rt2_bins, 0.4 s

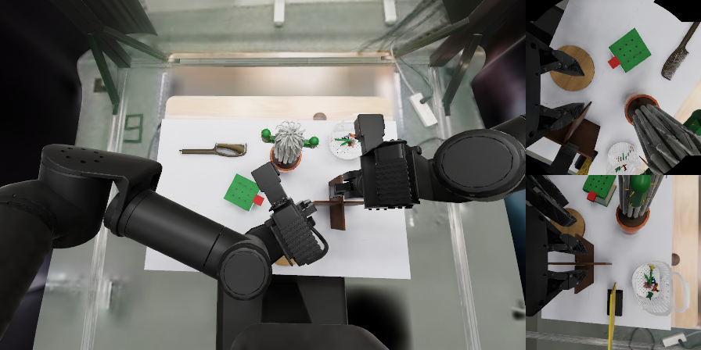R 223 -147 145, 0 1 -100, 3 -100 -1, 34. L 171 -16 119, 16 -9 -98, 49 -86 16, 60. Camera 152 43 729, 19 4 -98, 3 -100 -3

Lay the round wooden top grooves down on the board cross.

0 79 84 139 135 76 146 172 124 132 97 164 102 53 114
